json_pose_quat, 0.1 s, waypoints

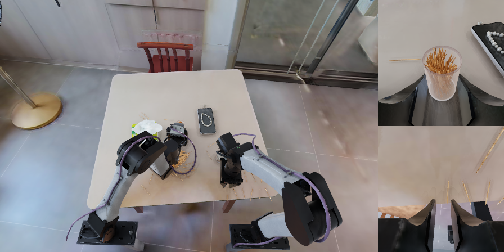R 182 -171 42, 9 4 -100, -6 -100 -4, 22. L 459 32 27, 99 -15 1, -15 -99 -1, 41. Camera -101 -18 869, 57 1 -82, 2 -100 1
{"right": {"position": [0.182, -0.171, 0.042], "rotation": [0.020, -0.998, 0.031, -0.044], "gripper": 0.022}, "left": {"position": [0.459, 0.032, 0.027], "rotation": [0.048, 0.701, -0.055, 0.710], "gripper": 0.041}}

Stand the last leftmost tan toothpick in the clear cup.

{"right": {"position": [0.178, -0.177, 0.044], "rotation": [-0.004, -0.999, 0.038, -0.039], "gripper": 0.023}, "left": {"position": [0.460, 0.033, 0.027], "rotation": [0.043, 0.700, -0.051, 0.711], "gripper": 0.033}}
